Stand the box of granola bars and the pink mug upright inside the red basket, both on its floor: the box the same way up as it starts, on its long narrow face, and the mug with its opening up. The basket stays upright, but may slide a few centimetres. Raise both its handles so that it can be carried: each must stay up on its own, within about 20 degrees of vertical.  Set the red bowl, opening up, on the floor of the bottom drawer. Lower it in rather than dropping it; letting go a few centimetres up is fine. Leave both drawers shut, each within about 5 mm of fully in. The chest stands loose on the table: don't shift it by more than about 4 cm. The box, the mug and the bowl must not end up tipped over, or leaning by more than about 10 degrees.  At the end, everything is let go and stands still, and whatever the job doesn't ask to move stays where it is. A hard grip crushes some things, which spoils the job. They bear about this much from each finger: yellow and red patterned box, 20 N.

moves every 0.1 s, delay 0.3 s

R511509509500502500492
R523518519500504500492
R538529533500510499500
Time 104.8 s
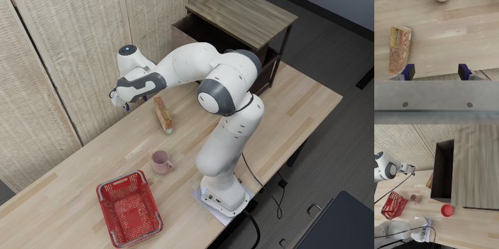C554 R443763469498600500580502561078e527656402

R548538543500514499500
R553543548500515498500
R552545549500515498500
R544547542500512498500
R535548535501509498500
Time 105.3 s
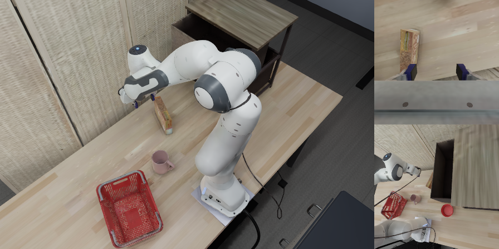C554 R455772480498600500587502549072e525657406

R523545523501505499500
R513540514
R506531507
R503523504
R502513503
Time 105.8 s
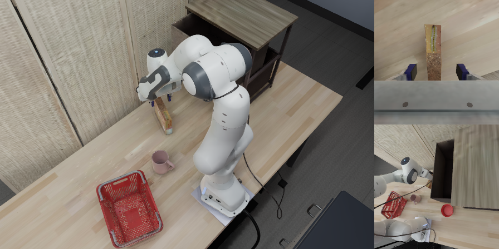C554 R469790492500600500593500537072e518659417

R501506502
R501502502
R501500502
R501499502
hold
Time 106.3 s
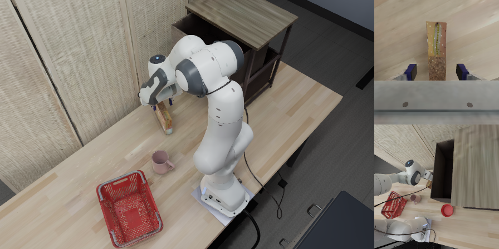C554 R469795492501600500593499537072e515661421

hold
hold
hold
hold
hold
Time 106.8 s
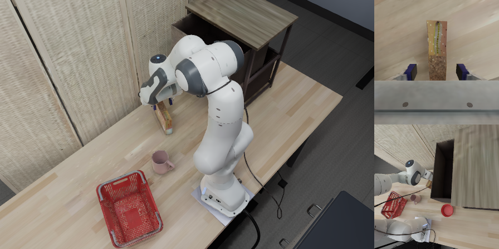C554 R469795493500600500593500537072e515661421

hold
R500503499
R500506499
R500508499
R500511499
R500512499
R499512499
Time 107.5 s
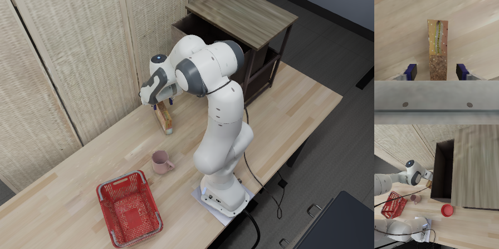C554 R469796493499600500593500537072e515661421

R499512499
R499512499
R498511499
R498511499
R498512499
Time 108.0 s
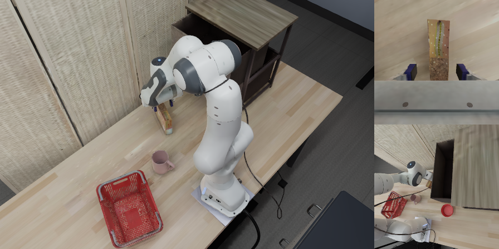C554 R470799493500600500593500537072e513662423

R498511499
R498512499
R498512500
R499511500
R499508500500500500495
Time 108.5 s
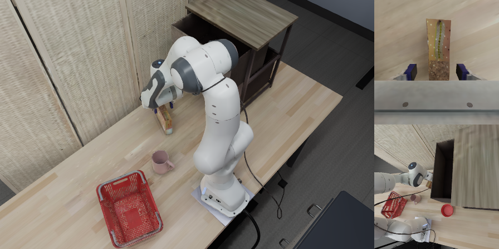C554 R470802493500600500593500537072e511663425

R498505500500500500495
R498503500499500500495
R498502500499500500495
R498502500499500500495
R498502501500500500495
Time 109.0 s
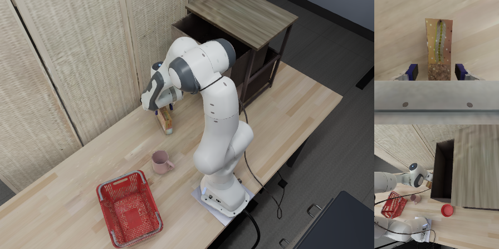C554 R470804493500600500593500537066e510664427

R499501501500500499495
R499501501500500500495
R499500502500500500495
R499500501500500500495
R499500501500500500495
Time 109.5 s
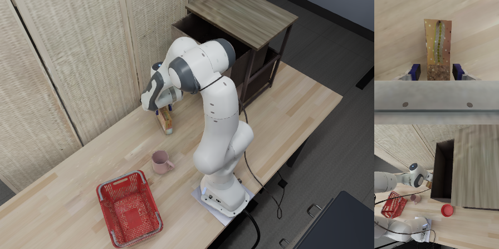C554 R469805492499600500593501537056e510664427

R500500500500500500495
R500500500500500499495
R500500500500500500495
R500500500500500500495
R500500499500500500495
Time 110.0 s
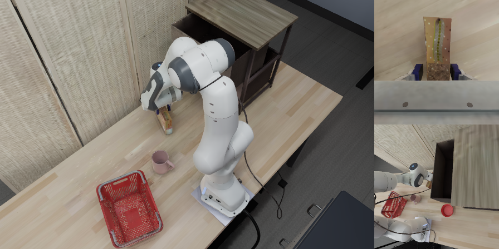C554 R469805493499600500593501537048e509665427

R501500499500500500495
R501500499500500500495
R501500499500500500495
R501500499500500500495
R500500499
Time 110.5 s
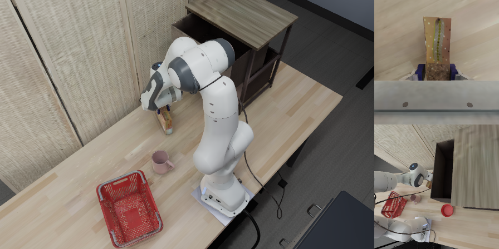C554 R469805493499600500593501537038e509665427

R501500499
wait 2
R500500499500500500495
R500500499500500500495
R501500499500500500495
hold
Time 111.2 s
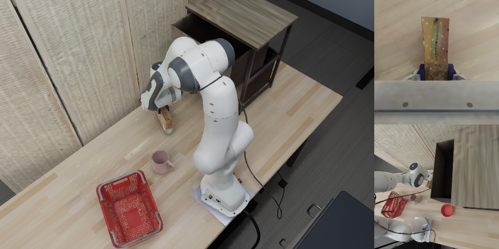C554 R469805493499600500593501537031e509665427

hold
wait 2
R500500500500500500495
R500499500500500500495
R500499500500500500495
R500499500500500500495
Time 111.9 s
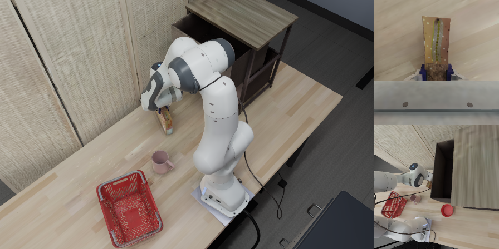C554 R469805493499600500593501537027e509665427

R500499500500500500495
R500499500500500500508
hold
hold
hold
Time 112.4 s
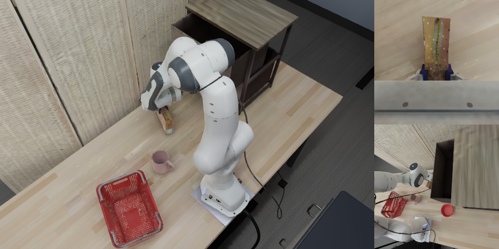C554 R469805493499600500593501537027e509664427

R489491488
R477482476
R467466459
R462452446
R467440438500499499500
R476432434
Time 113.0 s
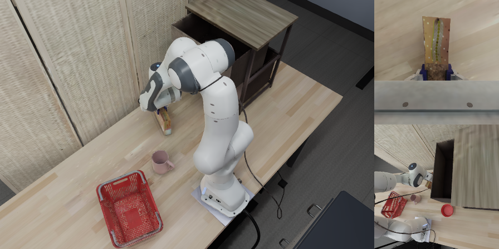C554 R464803489499600500592501538027e511663423

R484429434501499499500
R488429435
R490433433502499499500
R489438430
R489446425501499500500
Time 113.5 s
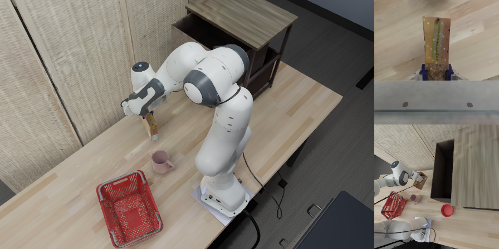C554 R451782467499600499591501541027e523657406

R489452422
R489460417500500501500
R489466415500500501500
R490474412500500501500
R491480411499500500500
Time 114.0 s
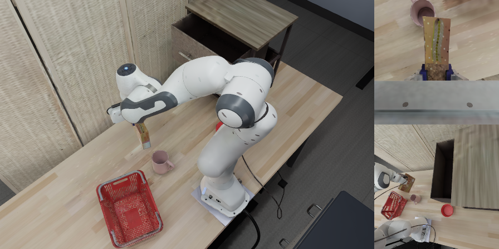C554 R445762440500600500590499545027e540657390

R492487410499500500500
R492492410499500500500
R492495410499500500500
R492496410498500500500
R490498410498500500500
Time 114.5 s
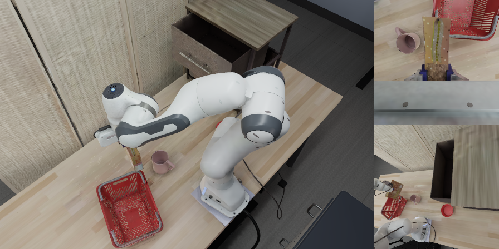C554 R440756404500600502588499548027e550659383

R487499410498499500500
R485505417
R483511425497500500500
R483516442496501500500
R484519455496501499500
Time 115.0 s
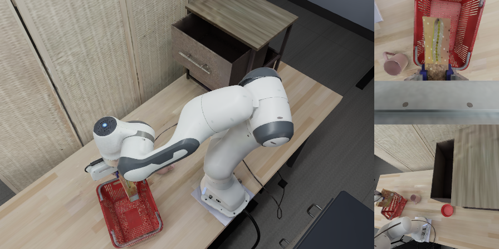C554 R438758374499600504586499551027e549660381

R487513470496502499500
R489506479496502499500
R490500486497502500500
R491496488497502500500
R492495489
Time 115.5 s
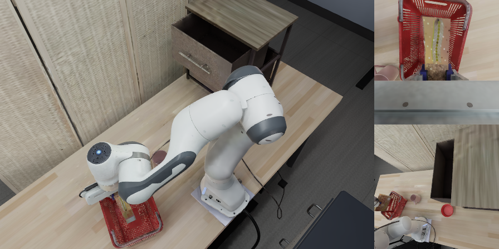C554 R436764363500600502586499551027e543658382

R493495490
R494496491
R497498493
R499500495
R501500498
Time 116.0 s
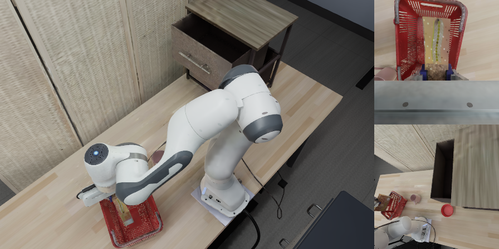C554 R434763361500600501586500550027e540658383

hold
hold
hold
hold
hold
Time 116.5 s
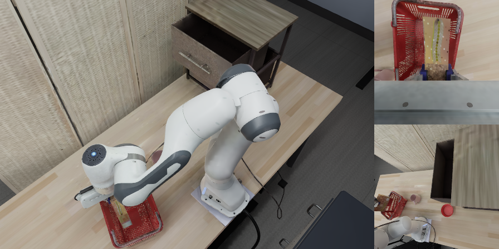C554 R433763360500600500587500550027e539658383

hold
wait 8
R501515501
R501530501
R500538500
R498548498
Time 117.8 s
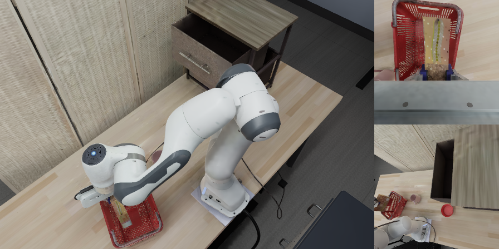C554 R434764360501600500587500550027e538657384

R496552497
R494550498
R493551499
R492550498
R492547497
